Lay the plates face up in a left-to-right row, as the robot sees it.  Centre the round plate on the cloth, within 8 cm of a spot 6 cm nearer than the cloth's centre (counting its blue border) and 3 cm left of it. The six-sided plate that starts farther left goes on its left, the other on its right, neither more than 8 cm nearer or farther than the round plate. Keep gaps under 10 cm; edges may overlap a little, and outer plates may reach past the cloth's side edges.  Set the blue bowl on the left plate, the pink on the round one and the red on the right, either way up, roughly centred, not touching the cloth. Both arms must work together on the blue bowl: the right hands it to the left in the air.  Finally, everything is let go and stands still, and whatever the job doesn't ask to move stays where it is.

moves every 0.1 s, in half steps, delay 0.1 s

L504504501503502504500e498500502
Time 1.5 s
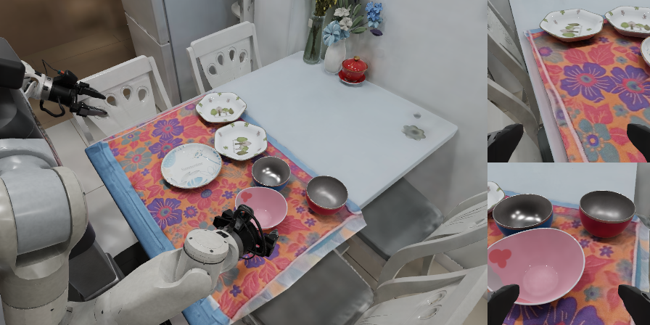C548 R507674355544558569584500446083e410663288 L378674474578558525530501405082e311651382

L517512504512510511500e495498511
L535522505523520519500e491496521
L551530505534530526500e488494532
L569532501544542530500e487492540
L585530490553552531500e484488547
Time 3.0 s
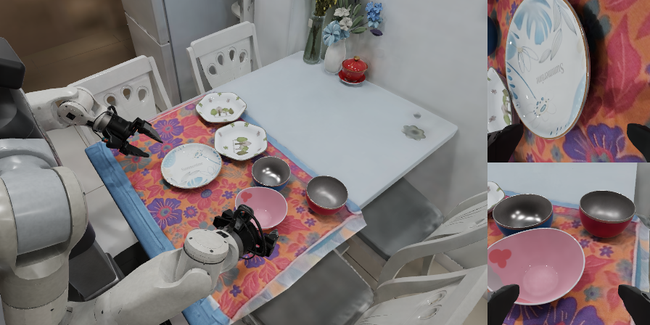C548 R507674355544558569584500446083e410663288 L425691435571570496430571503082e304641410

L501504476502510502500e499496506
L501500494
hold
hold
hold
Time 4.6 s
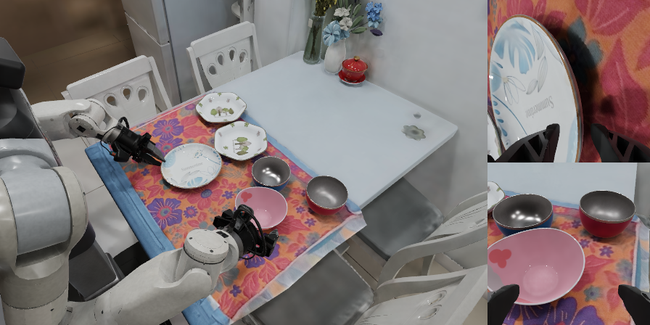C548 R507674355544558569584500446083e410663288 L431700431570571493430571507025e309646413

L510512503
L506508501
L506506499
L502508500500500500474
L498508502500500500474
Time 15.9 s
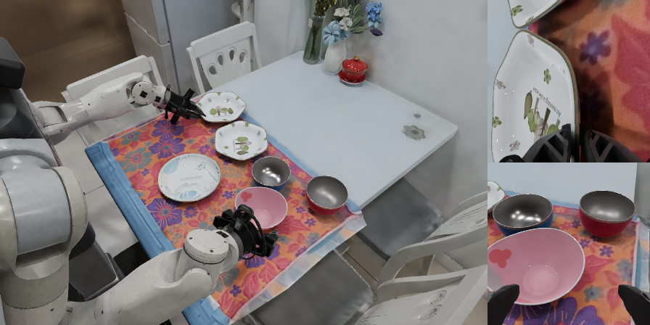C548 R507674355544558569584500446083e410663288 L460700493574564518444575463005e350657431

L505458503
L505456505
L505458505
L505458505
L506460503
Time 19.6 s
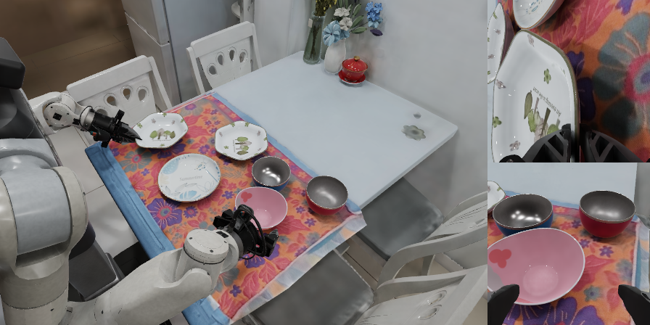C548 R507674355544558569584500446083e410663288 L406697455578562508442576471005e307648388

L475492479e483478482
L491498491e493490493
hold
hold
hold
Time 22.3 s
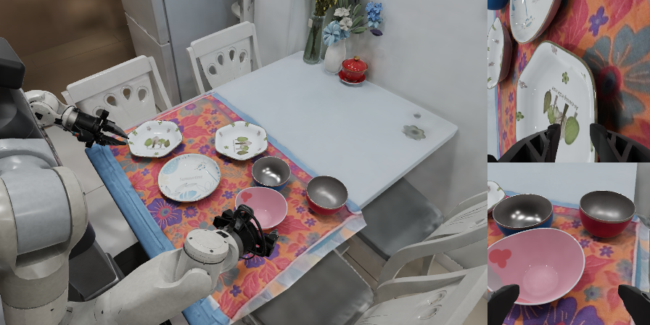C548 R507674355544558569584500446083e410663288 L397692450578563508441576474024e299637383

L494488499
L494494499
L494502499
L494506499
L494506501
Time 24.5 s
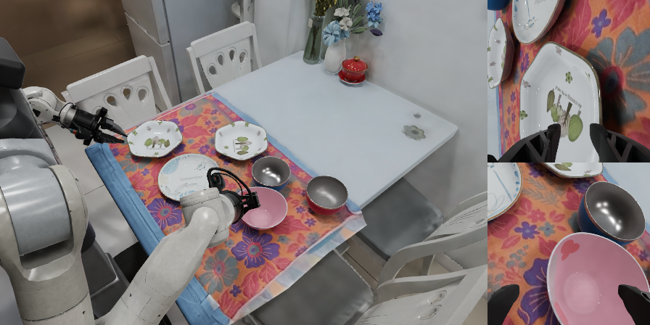C548 R493681374519576562592465514083e433657276 L396690450577563507440576473024e298636383

R496506501
hold
hold
hold
R500510500498500500460
R500518500498500500460
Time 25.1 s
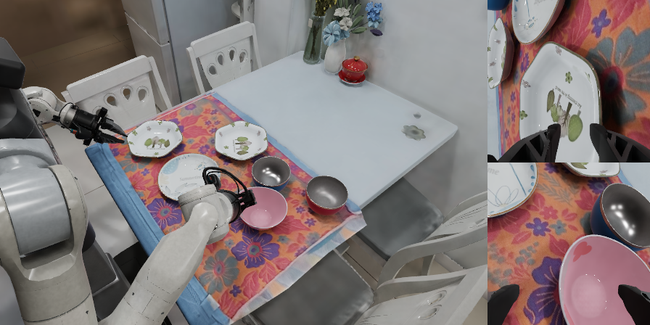C548 R492682374519576562592464516070e435656275 L396690450577563507440576473024e298636383

R499522504500500500461
R499524506500500500480
R497524510500500502492
R502522512
R504518516
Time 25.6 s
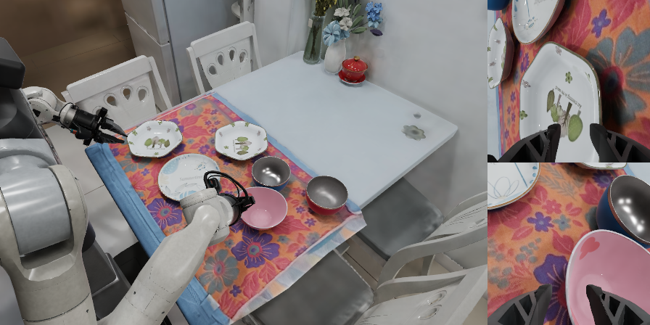C548 R492688375519577561592464516031e434656276 L396690450577563507440576473024e298636383

R504518516
R502518516
R502518516
R502512514
R501508510
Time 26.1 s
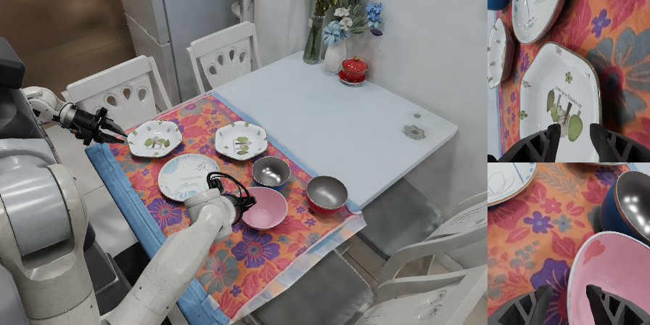C548 R493692379519577561592464516031e435658278 L396690450577563507440576473024e298636383

R503504506500500500469
R501502504500500500469
R500500502502500500483
hold
R496492501
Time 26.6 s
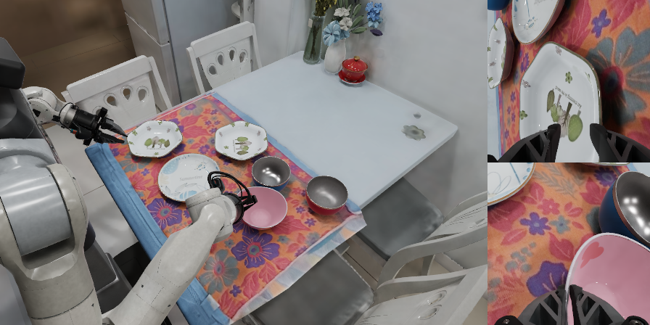C548 R494692380519576562592463516004e436658279 L396690450577563507440576473024e298636383

R496482501
R498472500
R504464501
R505460503
R505464503
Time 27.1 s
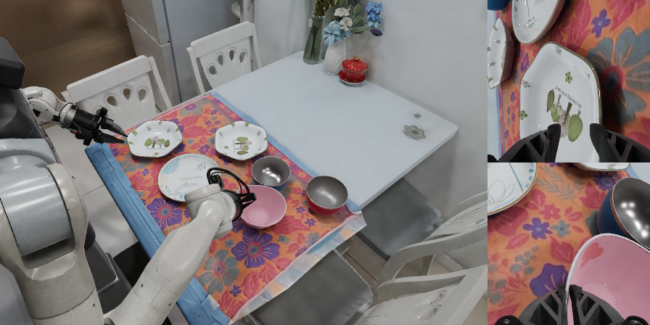C548 R493688379518577561592465516004e437658279 L396690450577564507440576473024e298636383

R505466503
R504468501
R502476502
R502486502
R502492502
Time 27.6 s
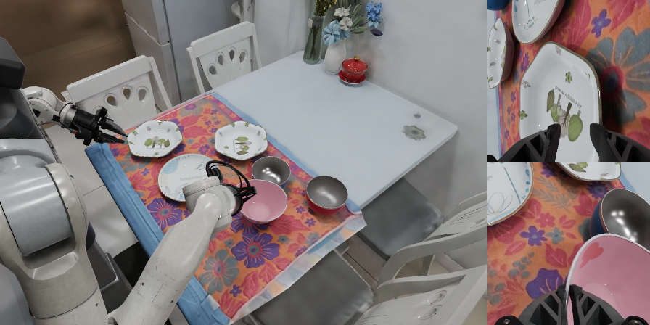C548 R493683379518577561592465516004e439657279 L396690450577564507440576473024e298636383

R504494501
R504494501
R502494502
R502496502
R502496502
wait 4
R491496511500494500497e508500503
R469488539504480499497e522500511
R439482571508460499497e539500523
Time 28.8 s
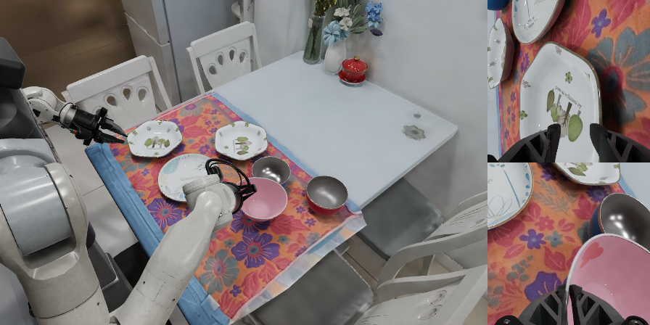C548 R491681383515576564591464521004e443657281 L396690450577564507440576473024e298636383

R413476589508444499497e555498535
R393472589506434499497e570492543
R384474578506428497497e577484546
R383482556503424494497e577478544
R393490531499428492497e572472543
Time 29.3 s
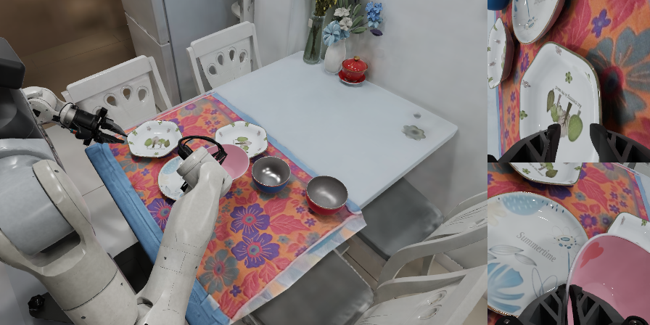C548 R463675402476572565563460567004e457654289 L396690450577564507440576473024e298636383

R411498512495436491497e566468537
R435504499495448491497e555468531
R455506492495460495497e539474523
R477506491495476497497e524484513
R492504497498492498497e509492507
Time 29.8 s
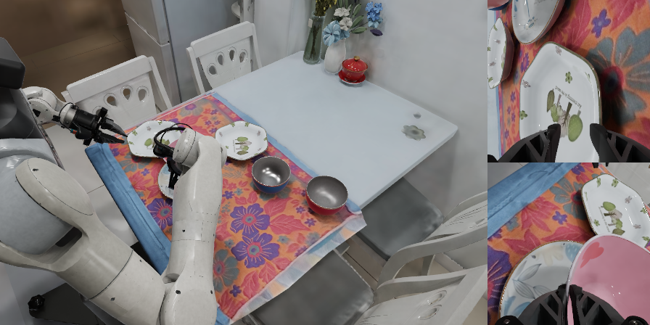C548 R448675402457576549529461587004e469648296 L396690450577564507440576473024e298636383

hold
hold
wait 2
R500510500
R500520500
R500530498
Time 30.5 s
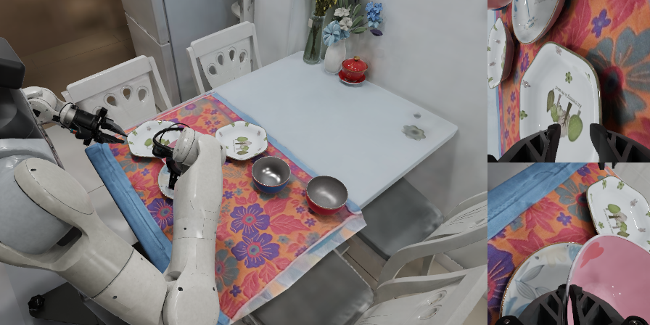C548 R448677402456576548527461588004e470647296 L396690450577564507440576473024e298636383

R499532496e510484486
R499532496e512482486
R501528496
R498526500500500498497
R500528500
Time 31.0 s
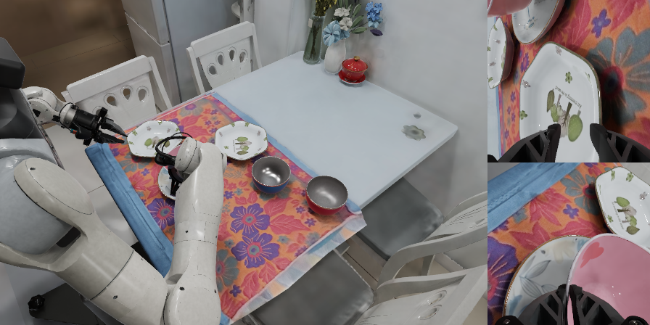C548 R448684402457577548527461588004e471646294 L396690450577564507440576473024e298636383

R498528498
R498528498
R496524499
R496518501
R496508501500500500527
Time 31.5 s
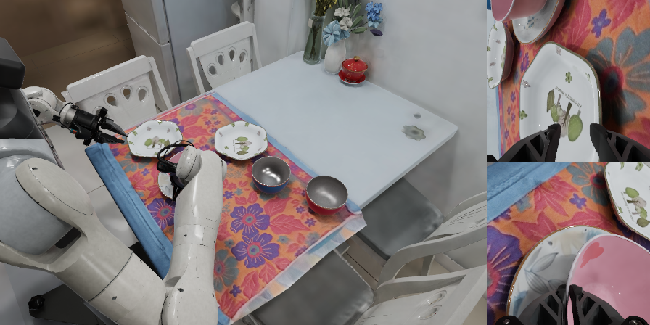C548 R448690402457577547527461588004e470646293 L396690450577564507440576473024e298636383

R496504501500500500527
R496502501500500500520
hold
R497494494
R499484490
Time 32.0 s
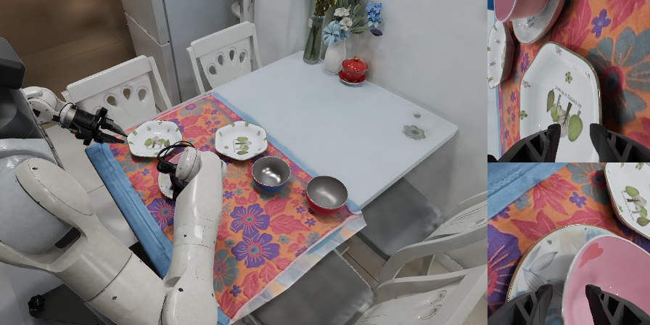C548 R448689402458577548528460588030e470646292 L396690450577564507440576473024e298636383

R502478488
R504476487
R504474487e515480488
R505478489e515480490
R503480494
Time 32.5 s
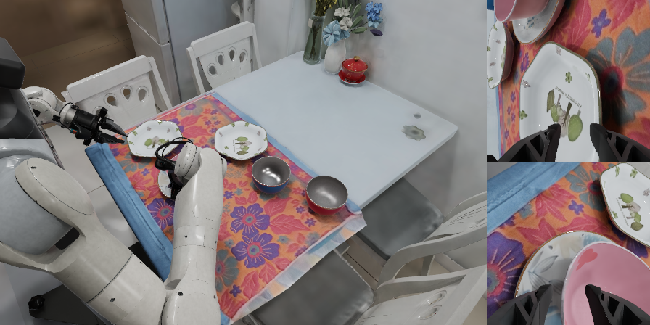C548 R448684399457577548528461588030e471644291 L396690450577564507440576473024e298636383

R499480494
R501478496
R502478498
R502486500
R502496500
